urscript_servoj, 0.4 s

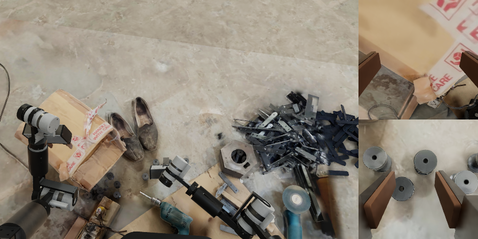R joints 143 -113 -146 -45 10 75 51, 521 51 70, 49 5 -87, 11 -99 0, 36. L joints -127 -90 101 -111 -13 146 -21, 491 470 335, 2 -2 -100, 2 -100 2, 74. Camera 79 -25 1445, 45 2 -89, 7 -100 1
servoj([2.4954, -1.9646, -2.5433, -0.7932, 0.1674, 1.3036, 0.8850]) # right
rq_move(129) # right
servoj([-2.2215, -1.5700, 1.7666, -1.9406, -0.2355, 2.5436, -0.3722]) # left
rq_move(0) # left

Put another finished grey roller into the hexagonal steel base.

servoj([2.5069, -1.9905, -2.5501, -0.7414, 0.1987, 1.2599, 0.8259]) # right
rq_move(128) # right
